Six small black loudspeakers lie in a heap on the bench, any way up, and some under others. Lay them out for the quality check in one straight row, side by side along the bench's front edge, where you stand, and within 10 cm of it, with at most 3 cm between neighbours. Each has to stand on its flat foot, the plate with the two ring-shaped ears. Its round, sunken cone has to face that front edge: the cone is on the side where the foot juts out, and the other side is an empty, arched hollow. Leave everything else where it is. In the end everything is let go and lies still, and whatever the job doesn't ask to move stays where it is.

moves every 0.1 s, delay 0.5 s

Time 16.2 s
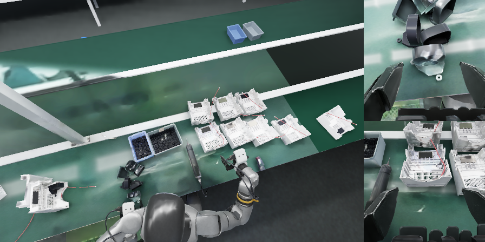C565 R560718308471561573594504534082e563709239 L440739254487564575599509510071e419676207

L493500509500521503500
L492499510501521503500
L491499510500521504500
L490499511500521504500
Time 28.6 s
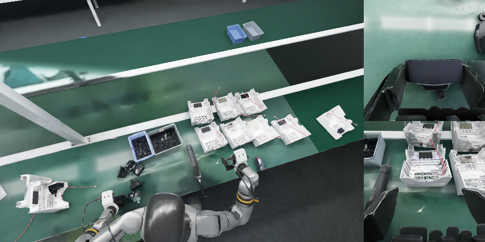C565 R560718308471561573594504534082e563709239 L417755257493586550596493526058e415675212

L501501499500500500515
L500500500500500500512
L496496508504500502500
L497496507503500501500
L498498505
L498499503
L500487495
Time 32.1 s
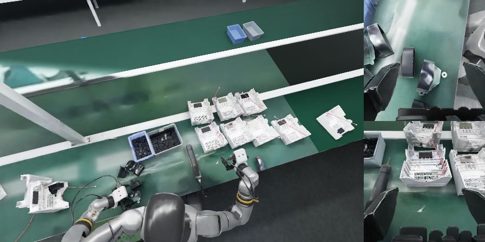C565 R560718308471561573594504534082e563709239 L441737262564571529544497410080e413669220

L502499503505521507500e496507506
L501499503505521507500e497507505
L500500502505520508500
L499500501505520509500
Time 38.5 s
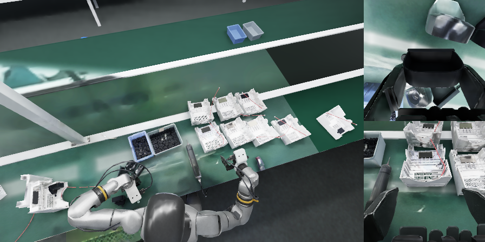C565 R560718308471561573594504534082e563709239 L438743273500600500413500450058e409675244

L501498503
L500499502
L500499501
hold
hold
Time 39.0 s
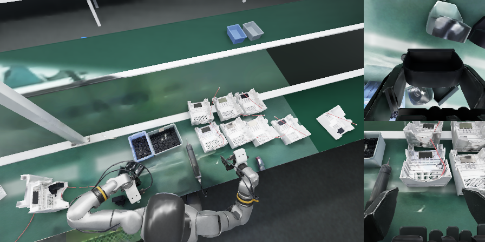C565 R560718308471561573594504534082e563709239 L439741273501600500413500451058e409675243

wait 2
L494498497500491500490
L488496494500483500490
L485496492500478500490
L485498491500478500490
L485500490499477500490
L484502489498477499490
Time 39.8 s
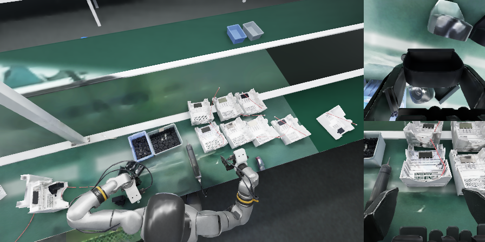C565 R560718308471561573594504534082e563709239 L438740273501600500414501449058e409675241

L485502488498477499490
L484502489498477499490
L484502489498477500490
L484502489498477499490
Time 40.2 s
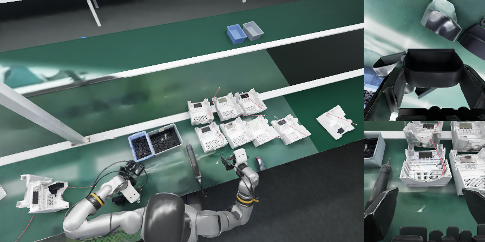C565 R560718308471561573594504534082e563709239 L432739271500600502432502427058e409674234

L483502489499476500490
L483503489499476500490
L484503488498476500490
L483502488498476499490
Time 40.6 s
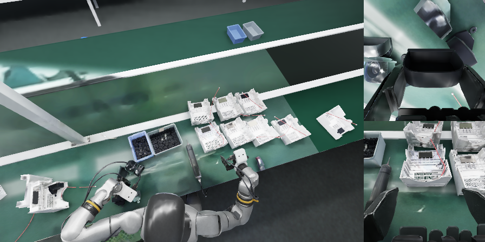C565 R560718308471561573594504534082e563709239 L426739268501600502455502411058e410673228

L483502488498476499490
L483502489498476500490
L483502489498476500490
L482502489499476500490
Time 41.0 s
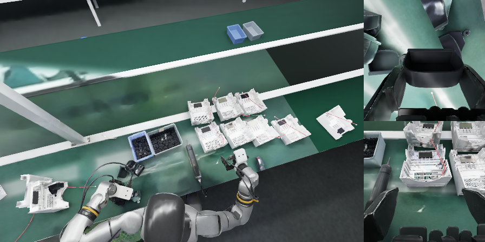C565 R560718308471561573594504534082e563709239 L421739265500600502479502402058e410673223

L482502489499476500490
L482502489499476500490
L482501489499476500490
L481501489499476500490
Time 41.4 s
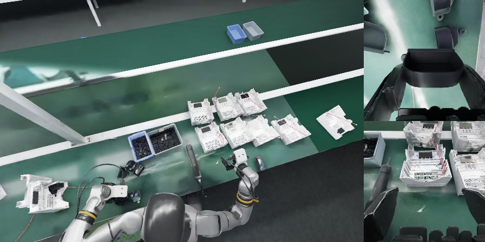C565 R560718308471561573594504534082e563709239 L415739262501600502508501400058e412673220

L481501489498476500490
L481501489498475500490e501507495
L481501489499475501490e501507495
L482501487498475501490
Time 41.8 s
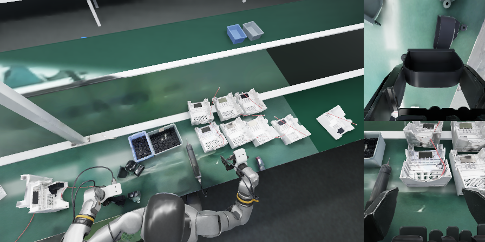C565 R560718308471561573594504534082e563709239 L408739258501600502540501408058e413674217

L482501486497476500490
L481501488498476500490
L480501488498476501490
L480501488498476501490
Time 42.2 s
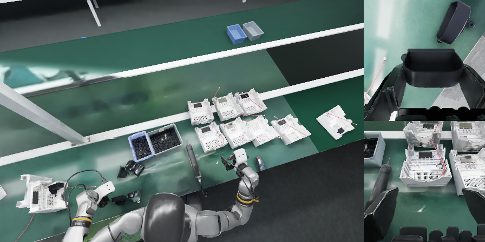C565 R560718308471561573594504534082e563709239 L403739256501600503562501422058e413675215

L480500488498475501490
L480500488498475501490
L481500488498476501490
L481500488498476501490
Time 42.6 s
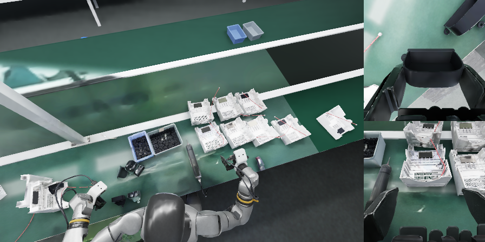C565 R560718308471561573594504534082e563709239 L397739253502600502582499443058e413677214

L480500488498476501490
L480500488498476501490
L480504487497476501490
L480508487497476501490
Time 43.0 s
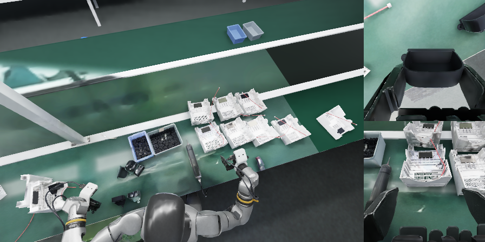C565 R560718308471561573594504534082e563709239 L391739249502600502596499473058e412679215

L482516487497479501490
L485521487497482501490
L490517488496489501490
L494515490496494501490
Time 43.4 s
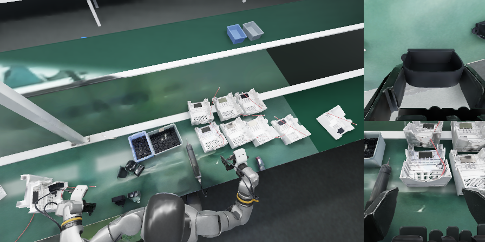C565 R560718308471561573594504534082e563709239 L386740247502600502600498498058e411681217

L495515492496498502490
L496515495497499502490
L496512493497500502490
L497509494497500501490
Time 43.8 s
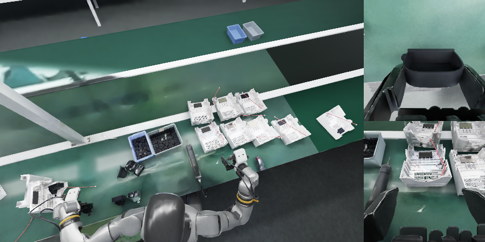C565 R560718308471561573594504534082e563709239 L381746245503600503597497524058e410685219

L497508495
L496508495497500502490
L496507496498501502490
L497507495
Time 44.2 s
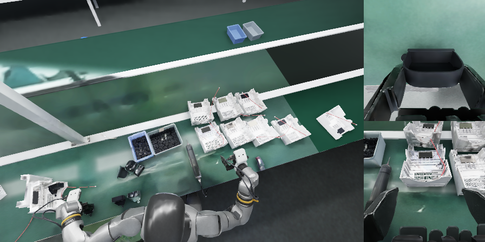C565 R560718308471561573594504534082e563709239 L380751244502600502596497527058e410688220

L497504495498501502490
L496501496497501502490
L496500496497501502490
L496500496498501502490
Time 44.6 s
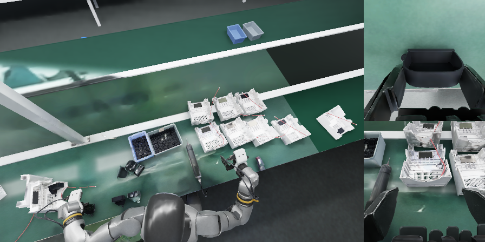C565 R560718308471561573594504534082e563709239 L380754244503600502596497527058e410690221

L497500496
L496500496
L497500496
L497500496
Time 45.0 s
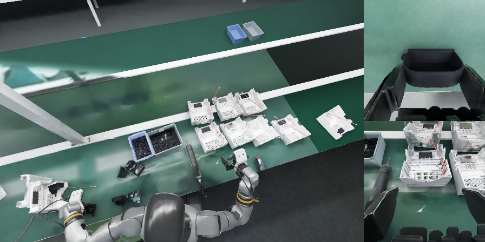C565 R560718308471561573594504534082e563709239 L380755244503600502596497527058e410691221

L497500496
L496500496
L496500496
L497500496
L497500496
L498500498
L499500499
L498500499498500501515
L498500499498500501515
L498500498499500501512
L498498498
L498498498
L498498499
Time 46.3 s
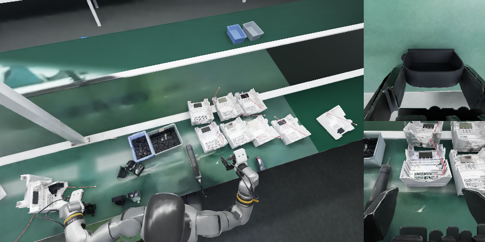C565 R560718308471561573594504534082e563709239 L380755244502600501596498527058e410691221

L498498499
L497485498
L497472497
L497468502500504502500
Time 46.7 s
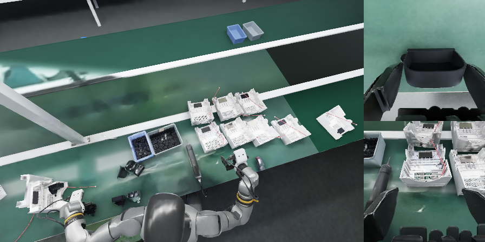C565 R560718308471561573594504534082e563709239 L380756244502600501596498527071e410691221

L497470508501507503500
L494475511500513507485
L491478511499517510485
L491481512498519511476
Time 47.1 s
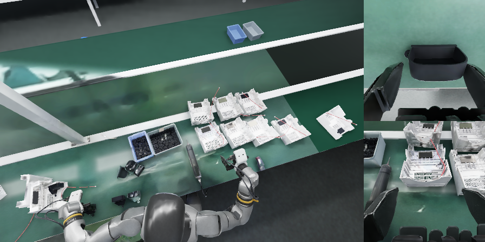C565 R560718308471561573594504534082e563709239 L379751242501600499596499527071e410688221

L490483512498520511483
L492487514498521511475
L493490516499521511483
L495494517499521511492
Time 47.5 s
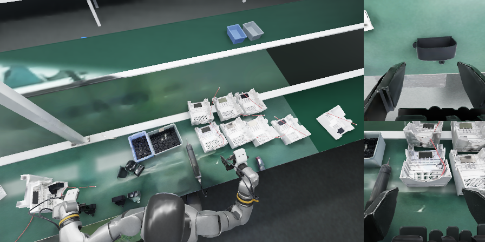C565 R560718308471561573594504534082e563709239 L378742244494600498599506514058e410682220

L495496518499521511500
L496498518499521511500
L497499517498521511500
L498499516497521511500
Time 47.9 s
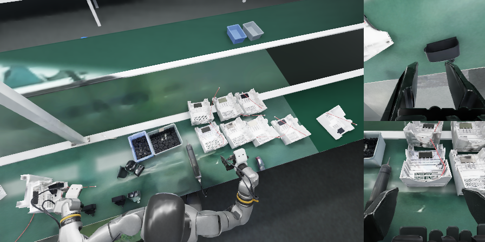C565 R560718308471561573594504534082e563709239 L376738249482598498598518489026e411679219

L499498517497521511500
L502496518498521511500
L505495519499521510500
L508493520500522510500
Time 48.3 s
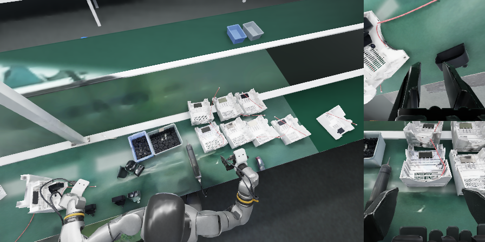C565 R560718308471561573594504534082e563709239 L375737255470595503589529465025e411678220

L509492522500522510500
L510490524501522510500
L510490523501521510500
L513490523501522510500
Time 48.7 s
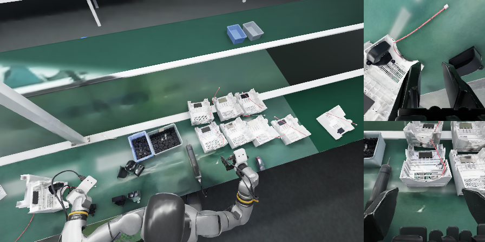C565 R560718308471561573594504534082e563709239 L376736262460591509573537443025e410677221

L516490523501522510500
L519490523501523509500
L522490523502523509500
L524490522502523509500
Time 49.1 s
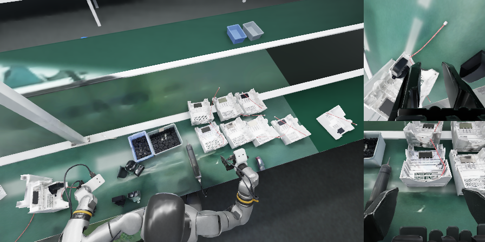C565 R560718308471561573594504534082e563709239 L381734269455587520551543425025e411675221

L525490522502523508500
L527490520503523508500
L529490519503523508500
L533491517503523507500
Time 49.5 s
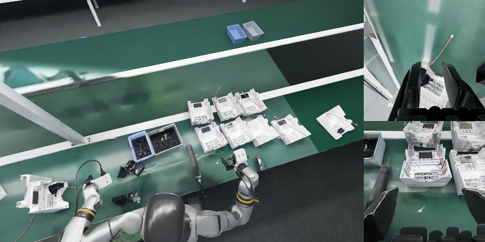C565 R560718308471561573594504534082e563709239 L387732276454583531528546416025e411674222

L534492516503523507500
L537493514504523506500
L539493512504522506500
L540498508502520504500
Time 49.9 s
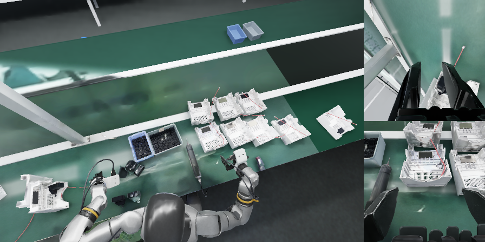C565 R560718308471561573594504534082e563709239 L398730283458579545496548412025e411672224

L541504502499519503500
L529513493495513502500e514601478
L525533484485511502500e511552499
L518537480480508502500
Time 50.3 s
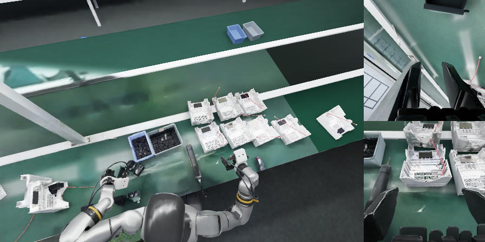C565 R560718308471561573594504534082e563709239 L411728288468575558468549419025e411679224

L509529484483498498500
L500523484485492499500
L497515488489492499500
L496513490493493500500
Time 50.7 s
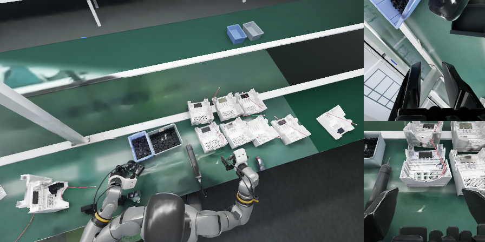C565 R560718308471561573594504534082e563709239 L422729289478574564455550426025e413702219

L497512493495495500500e497496505
L497513494496496501500e497494504
L498511495497497500500
L498509496497497500500
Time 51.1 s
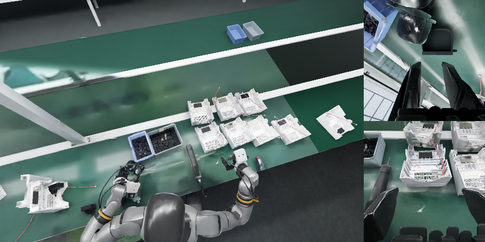C565 R560718308471561573594504534082e563709239 L423737284476585547460536415025e412703222

L499508497497497500500
L499507496497497500500
L499507497498497500500e497496504
L500506497e497494504
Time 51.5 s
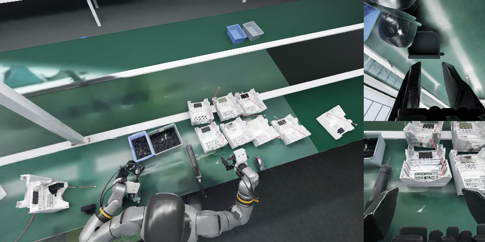C565 R560718308471561573594504534082e563709239 L421741282472587541465530411025e411702223

L501504499
L502502499
L502500501
L503500501
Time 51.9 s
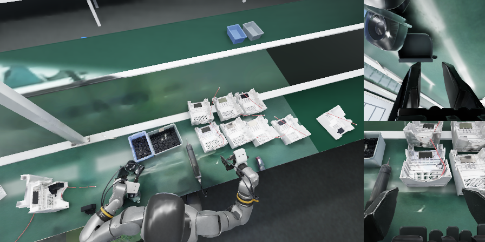C565 R560718308471561573594504534082e563709239 L420744280470588536468527409025e411702223

L503499501
L503500500
L503499501
hold
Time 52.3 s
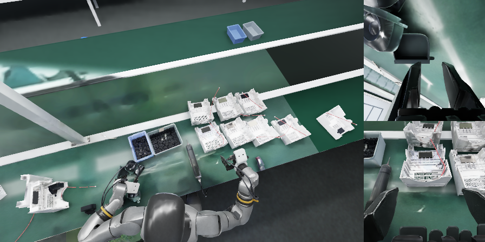C565 R560718308471561573594504534082e563709239 L419745280470589535470526408025e411701224

hold
hold
hold
L496509505499499500500
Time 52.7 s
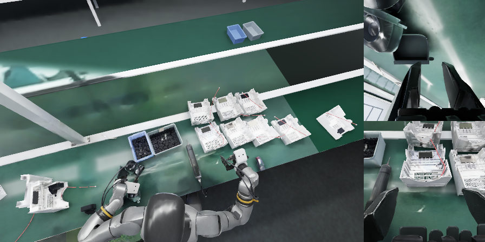C565 R560718308471561573594504534082e563709239 L419745280470589535470526408025e411701224

L491519509499498500500
L489525510498497500500
L490526506497498500500
L493522504
L494520503
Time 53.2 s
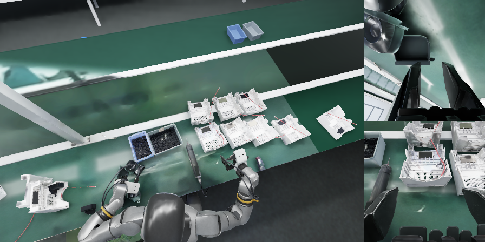C565 R560718308471561573594504534082e563709239 L420745280470589536470527409025e411702225

L496512502
L498506501
hold
hold
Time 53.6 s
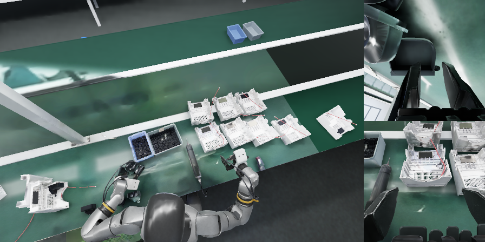C565 R560718308471561573594504534082e563709239 L417752284469589534472526408025e411704228

L499500501501500499474
L499500501501500499474
L499500500500500499488
L500501499499499500495
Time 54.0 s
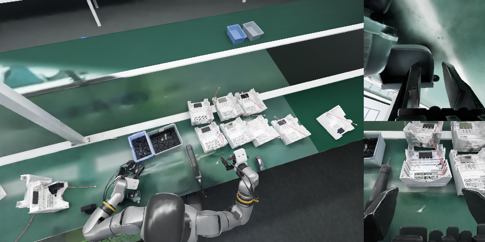C565 R560718308471561573594504534082e563709239 L416756284469589533472524407025e411706228

L500501498499499500495
L500501498499499500495
L498494497
L495486497
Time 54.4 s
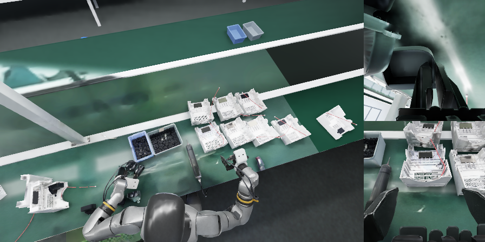C565 R560718308471561573594504534082e563709239 L415756285469589535471526408005e412706228

L492474499
L491466503503501500495
L490460503503501500495
L489455503504501500495
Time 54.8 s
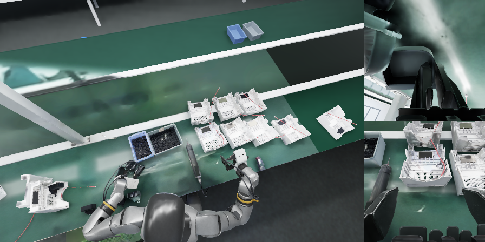C565 R560718308471561573594504534082e563709239 L415756285469589533472525407005e411705228

L492467505504501500495
L497481506504501500495e499490498
L499493505e499494502
L500496504
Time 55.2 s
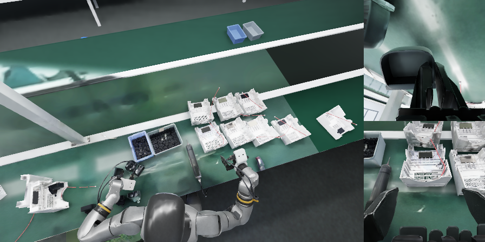C565 R560718308471561573594504534082e563709239 L411747282469590530473522406005e410699226

L499497504
L499497503
L499498503
hold
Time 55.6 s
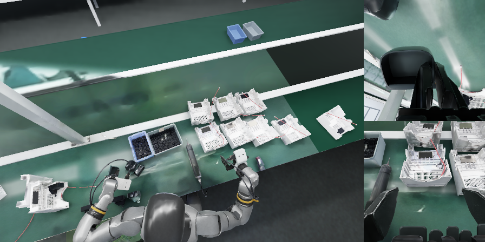C565 R560718308471561573594504534082e563709239 L410740282469590532472524407005e409695224

hold
hold
hold
L513489498496502493495
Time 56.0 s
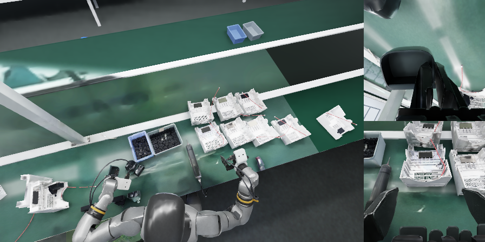C565 R560718308471561573594504534082e563709239 L410739283469589533472525407005e409694224

L526479496492504487495
L536480495490506482495
L539487494490506481495e496485512
L539495492489506480495e496482513
L539498493489505480495
L539499494490504479495
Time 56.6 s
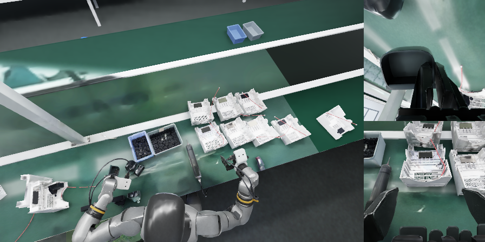C565 R560718308471561573594504534082e563709239 L413736283476592530472523407005e409693225

L538501494489504479495
L538502491488504479495
L538502491488505479495e500486515
L539502491488505479495e501484516
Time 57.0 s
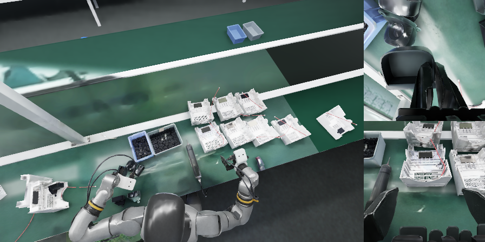C565 R560718308471561573594504534082e563709239 L427733281499598519469518407005e408688230

L539500492488505479495
L539499494489504478495
L539499493489504478495
L539499493489503477495
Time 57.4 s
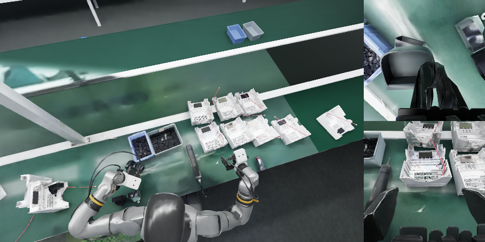C565 R560718308471561573594504534082e563709239 L440733279523597507467514407005e407685236

L539498493489503477495
L539498493489503477495
L539496495490502477495
L539494498491501476495
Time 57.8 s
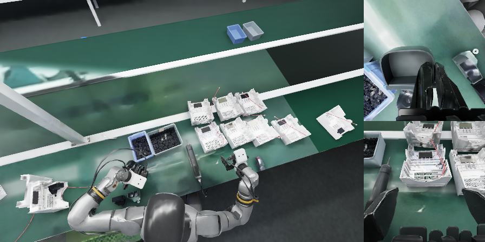C565 R560718308471561573594504534082e563709239 L453733277544589491463509408005e409678244

L539492501493501476495
L540490504495502476495
L537484506500500478495
L524481515508499486495
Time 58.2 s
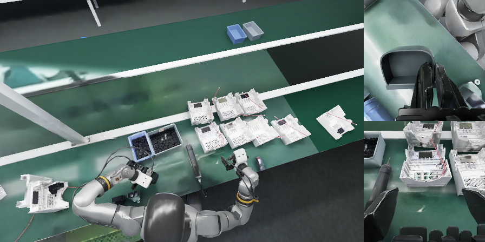C565 R560718308471561573594504534082e563709239 L466735272562574475458504409005e414674255

L511482516511501494495e497507494
L503491508506501498495e498503496
L500495504503500499495
L500496504
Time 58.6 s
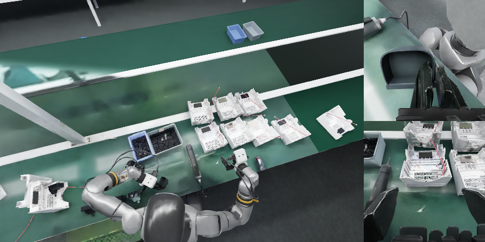C565 R560718308471561573594504534082e563709239 L479736267579549463459497409005e416681262

L499498501
hold
L503499497500499498495
L503499498
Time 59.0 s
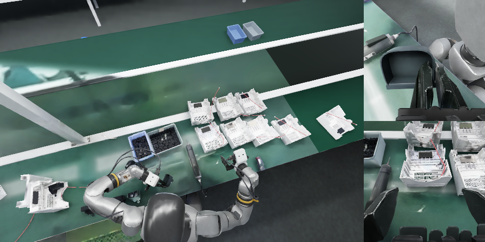C565 R560718308471561573594504534082e563709239 L482733270582548467459507409005e415686260

L502500498
hold
hold
hold
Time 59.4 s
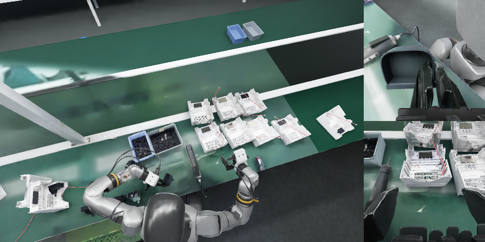C565 R560718308471561573594504534082e563709239 L482732270582547468459508409005e415686260

hold
hold
hold
hold
